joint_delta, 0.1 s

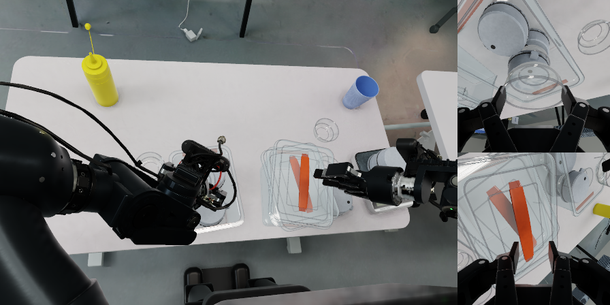R joints 115 -45 -56 123 -1 -7 1, 306 -143 226, 35 51 -79, 28 75 60, 41. L joints -98 28 38 -117 49 1 35, 321 141 175, 37 -22 -90, 51 86 0, 79. Camera 138 200 851, 34 -18 -92, -7 -98 17

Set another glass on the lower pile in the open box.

R521464451505412516511499 L469440530466463568512493
